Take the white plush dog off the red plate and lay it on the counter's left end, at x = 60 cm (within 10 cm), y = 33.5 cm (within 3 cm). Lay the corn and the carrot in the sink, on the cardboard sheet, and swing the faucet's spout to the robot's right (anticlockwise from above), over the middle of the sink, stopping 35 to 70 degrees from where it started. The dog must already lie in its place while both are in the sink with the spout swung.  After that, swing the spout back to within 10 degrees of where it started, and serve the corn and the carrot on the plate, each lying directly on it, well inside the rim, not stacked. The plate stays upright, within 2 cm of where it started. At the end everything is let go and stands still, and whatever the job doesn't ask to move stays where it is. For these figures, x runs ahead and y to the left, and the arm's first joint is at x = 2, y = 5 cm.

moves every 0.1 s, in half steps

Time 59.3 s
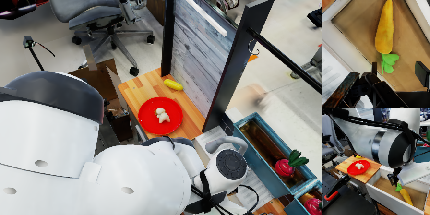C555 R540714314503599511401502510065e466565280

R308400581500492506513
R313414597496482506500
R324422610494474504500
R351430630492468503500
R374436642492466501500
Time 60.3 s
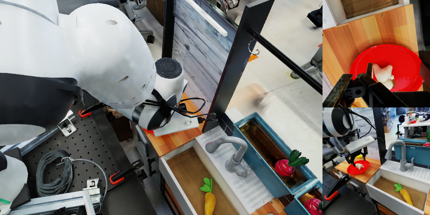C555 R503695370498599514404502471073e461543305

R487484623492480501500
R492506586492488501500
R492526556494494504500
R492528524494500504500
R496524502494502504500
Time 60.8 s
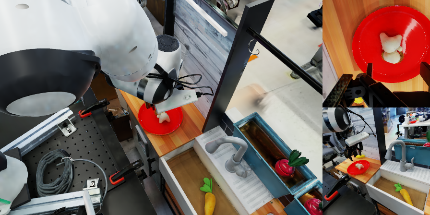C555 R502695386497599513407502463073e462545314

R499516492494502504500
R499508488494502502500
R497502490494502502500
R495500488492502501500
R495500490494502502500
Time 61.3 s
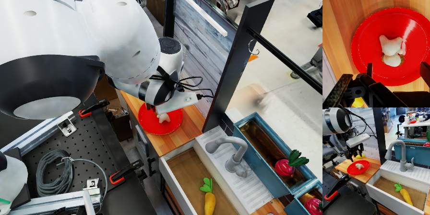C555 R502696385496599511407500464073e463547314

R496498494
R496496500
R498496502
R498496502
hold
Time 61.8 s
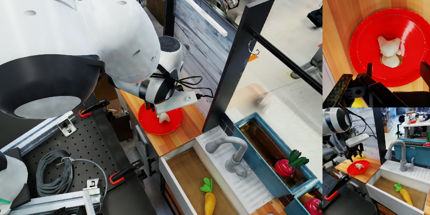C555 R502696385496599510407500464073e463547314

hold
hold
hold
hold
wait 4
R496518504500492500500
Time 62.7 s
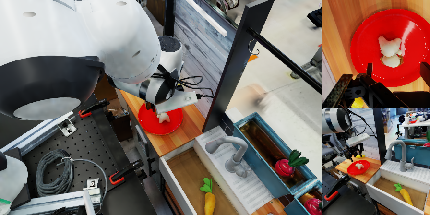C555 R502696385496599510407500464073e463547314

R495536510500486500500
R495562514500476500500
R497586518500470500500
R501594518500474500500
R505596518500482500500
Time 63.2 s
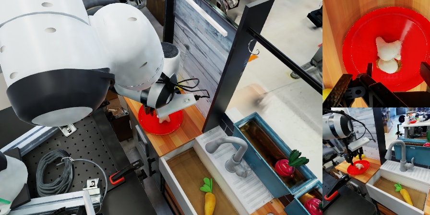C555 R500704386494599508411499454073e466553315

R509578519502490498500
R511560517502492498500
R513540515504494496500
R513528513504494496500
R513520511504494496500
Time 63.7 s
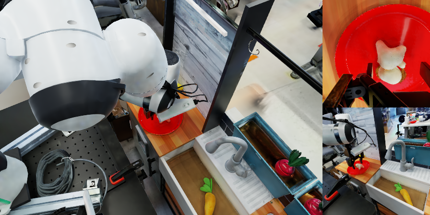C555 R499711386493599507412497453073e468559317

R511518511504494496500
R509518511504496496460
R509518511504496496460
R507518511504496496460
R503514508502498498460
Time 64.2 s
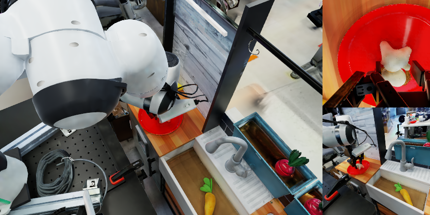C555 R500713387495599509413500451045e468561318

R502508506502498500460
R502502502500500500460
R500502500500500500465
R498502500500502500466
R498488500500502502466
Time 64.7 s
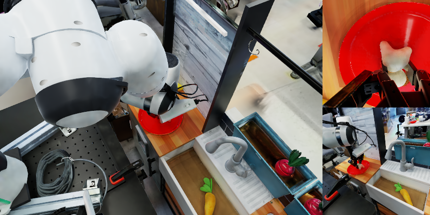C555 R501714388495599509413500450033e468561319

R498472498500502502466
R498448498
R498424498
R494418496
R487420487
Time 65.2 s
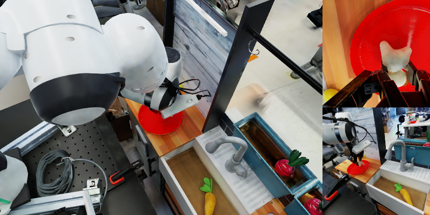C555 R503709391496599511413502451033e467559319

R481440479494500504490
R478456476494500506490
R478470476494500506490
R477476478494500506490
R479478479496500506490
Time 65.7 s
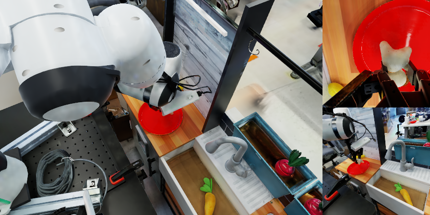C555 R503705390497599511413503451033e466555318

R481478479496500506490
R485478481
R491482487
R494490494
R496496500
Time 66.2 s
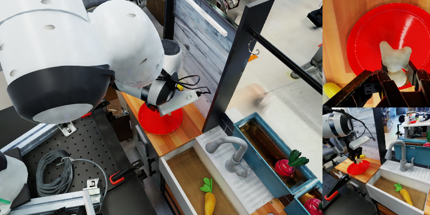C555 R501701388494599509413500451033e465552315

hold
R502506504
R504506502
R504506502
R504506502
R504506502
R504506502
R504506502
R504506504
R497506516500504498490
R488506529500510498490
R474506554500522498490
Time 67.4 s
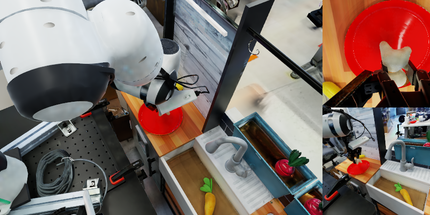C555 R499702389494599509412499452033e465552317

R463504576500536498490
R453500595500552498490
R451496603500564496490
R451494601500572496490
R453490597500578494490
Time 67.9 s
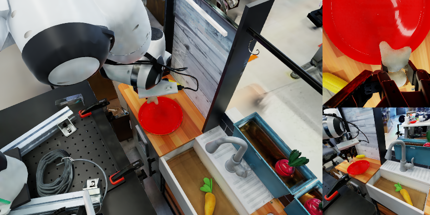C555 R489703405496599510402497483033e461552331

R458492589500582494490
R460494585500584494490
R462498582500580494490
R462500582500576494490
R466502578500570494490
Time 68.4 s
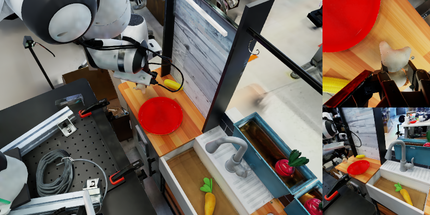C555 R479704421501600509405499530033e451552349

R471506576502564496490
R477520567502556496490
R484534555502550496490
R495550538502540496490
R502558526502532496490
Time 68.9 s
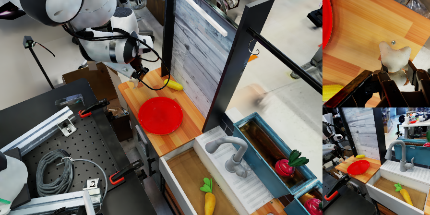C555 R474707431505600507417500555033e444554359

R507552517502524498490
R509546513504520498490
R509530513504514498490
R509518513504510496490
R507510513504508496490
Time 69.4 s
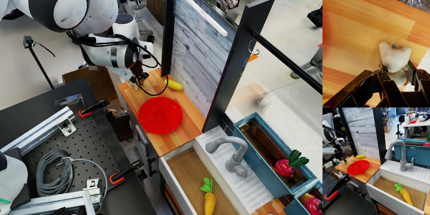C555 R474714432505600506422500563033e443561363

R505506512504508496490
R503504510504506496521
R501504508504506498521
R502504506502504498521
R500504504502502498515
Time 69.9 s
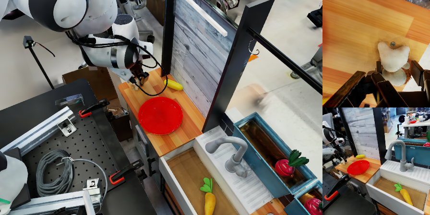C555 R474714433506599508424500565051e443561364

R502502502500502498505
hold
hold
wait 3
R500482498
R498466496
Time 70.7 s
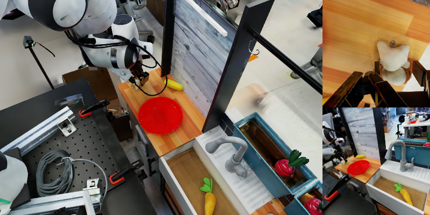C555 R475715433507599508424500565054e442561364

R500442494504518500500
R503422488508534501500
R514418475514552501500
R525424460516564499500
R534440450516572499500
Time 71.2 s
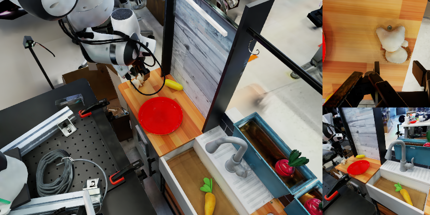C555 R480705433511598514444495583054e440555363

R538456449518576499500
R537464456518578501500
R537468462520578501500
R538466469520580499500
R540464473520580499500
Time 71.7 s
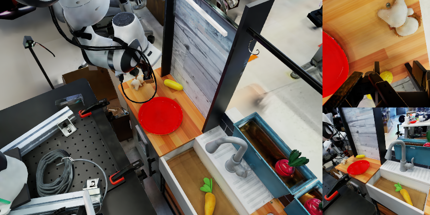C555 R491701428521596519489483598054e436552364

R542460473520580499500
R544460475520578501500
R546472477516570501500
R546484477514562501500
R535502484512546501500
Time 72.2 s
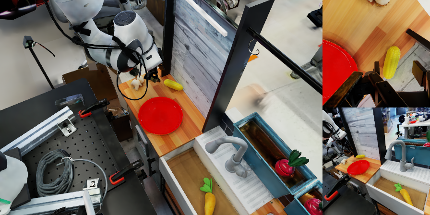C555 R501696426530593518532472590054e432551367

R525516492508534501500
R514522495506522500500
R506522496502512500500
R502516496502506500500
R500510496
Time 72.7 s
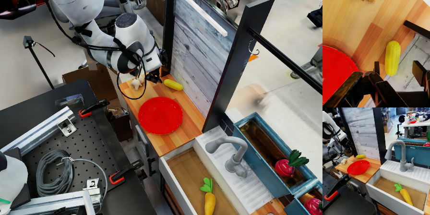C555 R503697426533593518541469586054e431553369

R500508496
R500506494
R500506496
R498506496
R498504498
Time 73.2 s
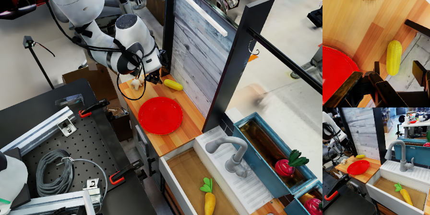C555 R503698425533593518543469585054e431554369

hold
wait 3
R506516504
R513534509
R521560514
R529582516
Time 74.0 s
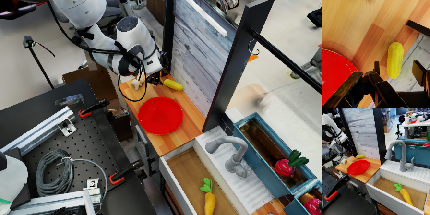C555 R504702426533593517543469585054e432558370

R533586516
R533582516
R529562516
R525544516
R519526515
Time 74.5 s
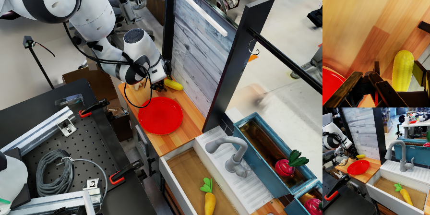C555 R508714428534593517542469585054e435570372

R511514511
R506510504
R504506502
R502506500500498504460
R502508498500498504460
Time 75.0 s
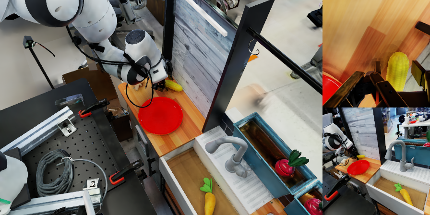C555 R509715429534592518542468585046e436571372

R500508498498498504460
R500508496498498504460
R498508498498498504469
R496510498498498504472
R493496491498500504472
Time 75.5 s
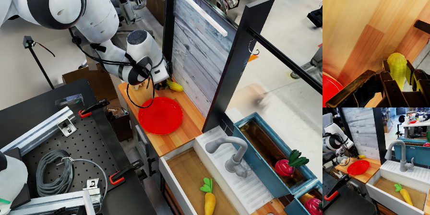C555 R510715429533592519542468585027e437571371

R489482487496500504472
R483460481
R478436472
R476426470
R476424470
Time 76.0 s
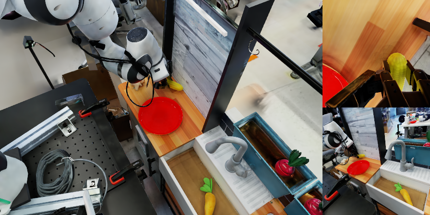C555 R509711428532593518542468585027e437568371

R478438474
R477454478
R479468483
R483474485
R485476487
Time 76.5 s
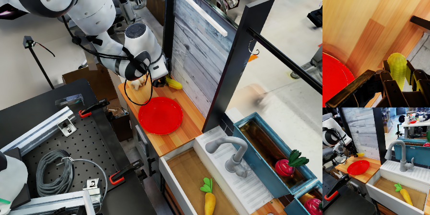C555 R508707426532593518542469585027e436563369

R487476489
R489476491
R490482493
R494490494
R500498494
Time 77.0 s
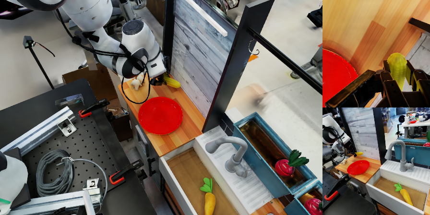C555 R506704425531593518542470585027e435559369

R504502494
R506504498
R506504500
R504504502
R504504504
R502504504
R504504504
R504504504
R504504504
R504504504
R507504486502498498490
R510504469
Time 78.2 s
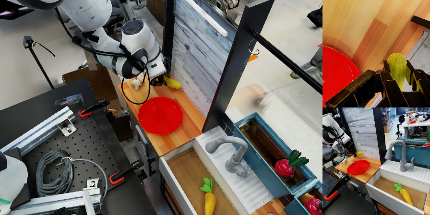C555 R507704424531593517542470586027e435559368

R519500433500492500490
R523494403500486500490
R527480370500476500490
R522466351500468502490
R513446341500460506490
